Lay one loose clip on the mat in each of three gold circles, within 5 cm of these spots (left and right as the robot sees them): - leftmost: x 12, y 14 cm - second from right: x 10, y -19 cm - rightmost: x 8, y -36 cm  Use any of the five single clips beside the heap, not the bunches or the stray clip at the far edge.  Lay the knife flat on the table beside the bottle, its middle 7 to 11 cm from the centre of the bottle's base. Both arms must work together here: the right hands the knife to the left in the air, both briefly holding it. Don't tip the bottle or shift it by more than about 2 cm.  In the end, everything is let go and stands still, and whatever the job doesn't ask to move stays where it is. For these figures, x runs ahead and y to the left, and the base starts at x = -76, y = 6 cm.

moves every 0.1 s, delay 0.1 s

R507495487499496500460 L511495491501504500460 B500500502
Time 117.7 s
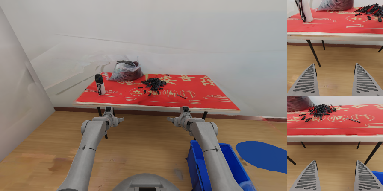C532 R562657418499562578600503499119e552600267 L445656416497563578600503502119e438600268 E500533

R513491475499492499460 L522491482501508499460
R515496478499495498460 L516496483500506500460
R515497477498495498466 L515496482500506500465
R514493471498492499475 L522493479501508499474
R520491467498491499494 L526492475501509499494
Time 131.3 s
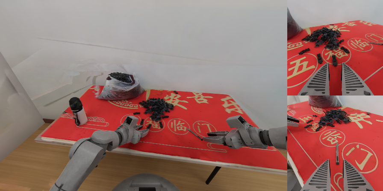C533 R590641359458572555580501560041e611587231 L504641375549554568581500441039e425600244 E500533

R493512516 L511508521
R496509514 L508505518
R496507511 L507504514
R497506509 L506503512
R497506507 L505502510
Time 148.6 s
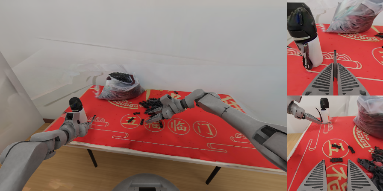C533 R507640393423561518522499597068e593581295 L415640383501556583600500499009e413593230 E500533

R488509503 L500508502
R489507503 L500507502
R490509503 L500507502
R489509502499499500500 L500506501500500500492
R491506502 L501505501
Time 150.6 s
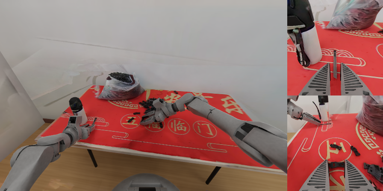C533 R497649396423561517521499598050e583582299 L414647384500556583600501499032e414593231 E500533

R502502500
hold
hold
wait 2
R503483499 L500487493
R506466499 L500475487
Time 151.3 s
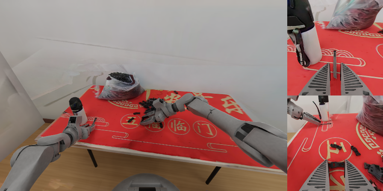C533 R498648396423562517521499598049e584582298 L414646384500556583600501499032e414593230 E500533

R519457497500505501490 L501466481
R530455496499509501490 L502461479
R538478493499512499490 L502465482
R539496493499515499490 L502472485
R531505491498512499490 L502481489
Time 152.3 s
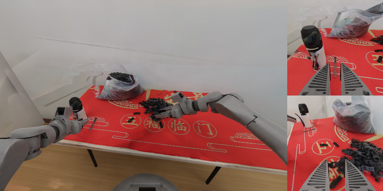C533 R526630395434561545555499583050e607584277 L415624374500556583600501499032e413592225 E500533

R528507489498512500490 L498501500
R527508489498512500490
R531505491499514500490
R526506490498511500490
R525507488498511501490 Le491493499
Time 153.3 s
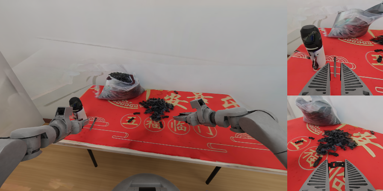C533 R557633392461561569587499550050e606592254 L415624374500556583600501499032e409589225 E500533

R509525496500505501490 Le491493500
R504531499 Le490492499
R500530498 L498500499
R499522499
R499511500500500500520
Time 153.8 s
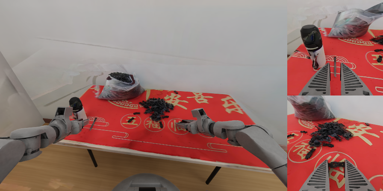C533 R562646390465561571590500544050e603595247 L415624374500556583600501499032e407587224 E500533

R498504500499500500520
R498500500500500500519
R499500500500500500506
hold
hold
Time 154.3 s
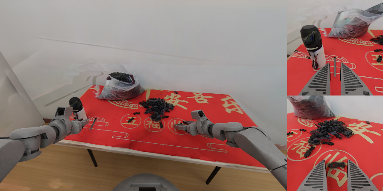C533 R561648390465561571590500544067e602595246 L415624374500556583600501499032e407587224 E500533

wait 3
R498489494
R497479487501501500500
R486479483501504501500
R474486481501506502500 Le492494501
R474489484501505502500 Le491493501
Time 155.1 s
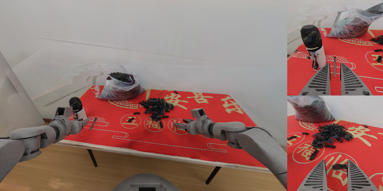C533 R558641387468559574591498541068e600596242 L415624374500556583600501499032e407587224 E500533

R471491485502505502472
R467491486502506502472
R470493487502505502486
R474496491502505502500
R477499494501505501500
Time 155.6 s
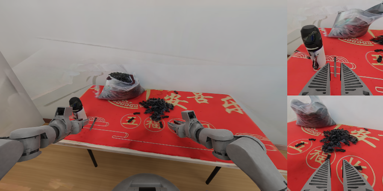C533 R544636381474556579595499532037e588601235 L415624374500556583600501499032e405585224 E500533

R479498496501504501500 Le492493501
R485499498501503501500 Le492493501
R491503502
R495505505
R498506506501501500500
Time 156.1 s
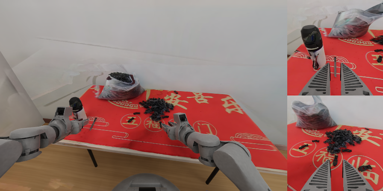C533 R535636379477554581596500527038e580603233 L414624374500556583600501499032e403583224 E500533

R499504506
R499504504
R499504504 Le494494501
R499504504 Le493494501
R499503504
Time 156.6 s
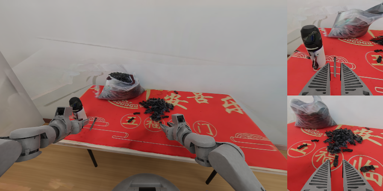C533 R534639381478554581596500526038e579603233 L414624374500556583600501500032e403583224 E500533

R499502504
R500501503
Re495501499
Re495501499
hold
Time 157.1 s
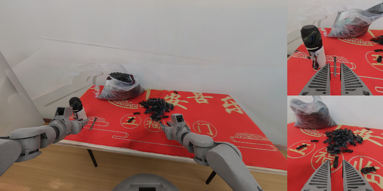C533 R534639382478553582596500526038e578603234 L414624374500556583600501499032e402582223 E500533

R502502499
R502502499
R502502499
hold
hold
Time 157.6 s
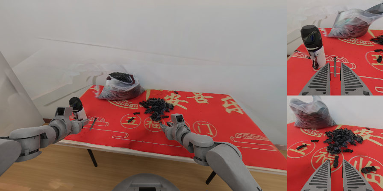C533 R534640382478553582596500526038e578603234 L414624374500556583600501499032e402582223 E500533

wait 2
R498506507
R496512514
R494506513
R495503513
R495505512
R495505512
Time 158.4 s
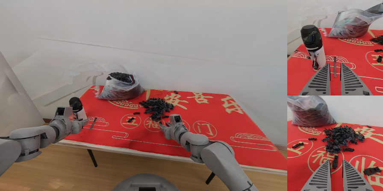C533 R534645387478554581597499526038e577604237 L414624374500556583600501499032e402582223 E500533

R495503510
R495500507
R496499506501499501500
R496500506
R497501506
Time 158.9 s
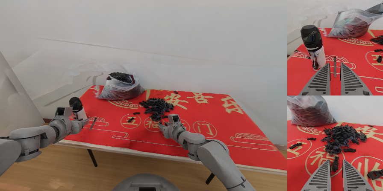C533 R533648390478554581596500526038e576604240 L414624374500556583600501499032e402582223 E500533

R496500506
R496500506
R496500506
R496499505
R496498503501499500462
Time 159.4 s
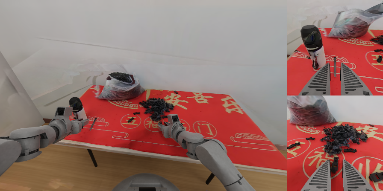C533 R532649392478554581596500527038e576604241 L414624374500556583600501499032e402582223 E500533

R496497502501499500462
R497497502501499500481
R498497502501499500484
R498497501501500500484
R498498501500500500484
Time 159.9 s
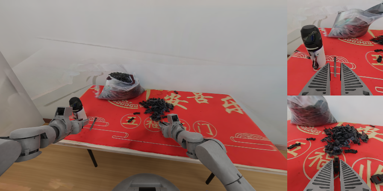C533 R532649392477553581596500527017e576604242 L415624374500556583600501499032e402582223 E500533

R499499501
hold
hold
hold
R500484496
R501468493
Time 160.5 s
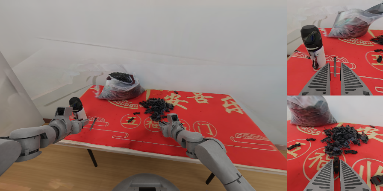C533 R531648392477553581596500528017e576604242 L415624374500556583600501499032e402582223 E500533

R514458492
R525458490
R532475492
R534493494
R537501494
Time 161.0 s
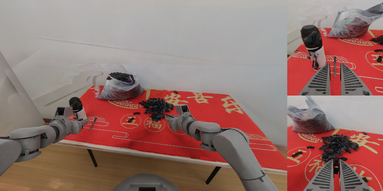C533 R542631389477553582596500527017e580604243 L415624374500556583600501499032e402582223 E500533

R523501496
R522501497
R530500498
R538502497
R523503497
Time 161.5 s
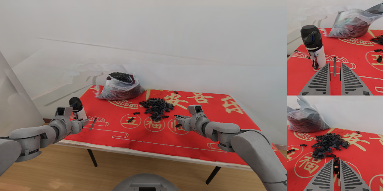C533 R557630388477553582596500527017e588601240 L415624374500556583600501499032e402582223 E500533

R523503497500499500490
R531501497
R539502497
R523502497
R523502498
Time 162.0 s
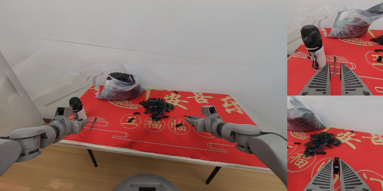C533 R571631387476553581596500528017e596598236 L415624374500556583600501499032e402582223 E500533

R531500498
R538501497
R523502497
R524502498
R532500498
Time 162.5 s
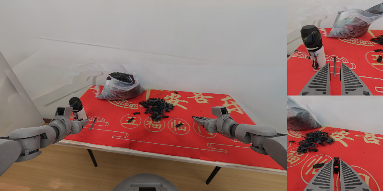C533 R584631386476553581596500528017e601595234 L415624374500556583600501499032e402582223 E500533

R539501498
R524502498
R520511498
R524519498500499500490
R526520498
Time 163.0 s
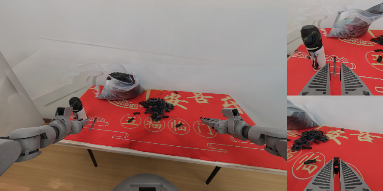C533 R597634386475553581596501529017e605592233 L415624374500556583600501499032e402582223 E500533

R516523499
R507529500
R503527500
R502519501
R501509501501500500520
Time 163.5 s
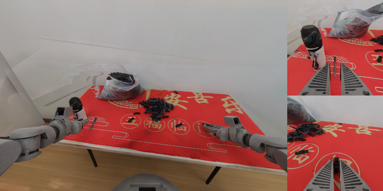C533 R603647385475554581596500529017e605592233 L415624374500556583600501499032e402582223 E500533

R501502501501500500520
R501499501500500499518
R500499501500500499505
R501500501
hold
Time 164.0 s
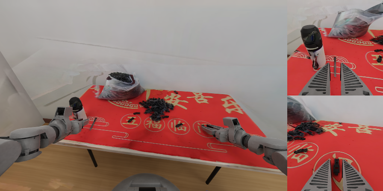C533 R603648385475553581596500529034e604593233 L415624374500556583600501499032e402582223 E500533

hold
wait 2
R502487493
R504475486
R505466480
R504462478e505492484
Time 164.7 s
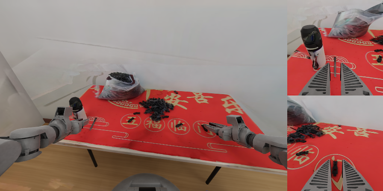C533 R605640383476552582596499529035e606591230 L415624374500556583600501499032e402582223 E500533

R501464480e504494488
R499469482
R498484489
R497498494
R498502497
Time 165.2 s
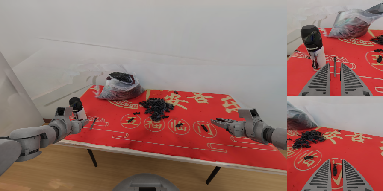C533 R606625377477553581596498529035e608588226 L415624374500556583600501499032e402582223 E500533

R498501497
R498501498
R498501498
hold
hold
hold
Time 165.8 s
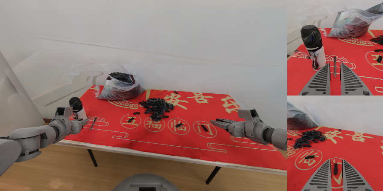C533 R606626376476553581596499529035e608588225 L415624374500556583600501499032e402582223 E500533

hold
hold
hold
hold
hold
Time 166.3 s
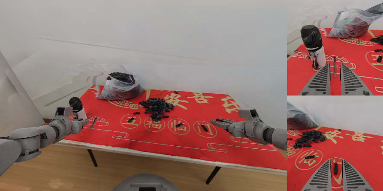C533 R606625376476553581596499529035e608588225 L415624374500556583600501499032e402582223 E500533

hold
hold
hold
hold
hold
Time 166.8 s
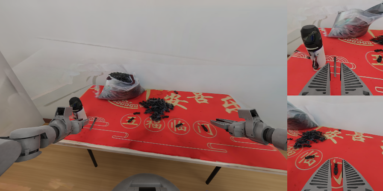C533 R606625376476553581596499529035e608588225 L415624374500556583600501499032e402582223 E500533

done
